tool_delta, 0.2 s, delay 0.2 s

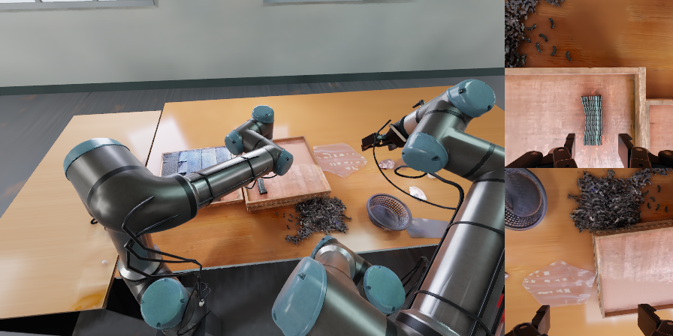R 406 513 517, -7 89 45, -100 -4 -6, 87. L 37 746 605, 1 100 0, -99 1 -17, 48. Camera 925, 0 76 64, 100 1 0

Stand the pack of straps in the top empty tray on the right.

done
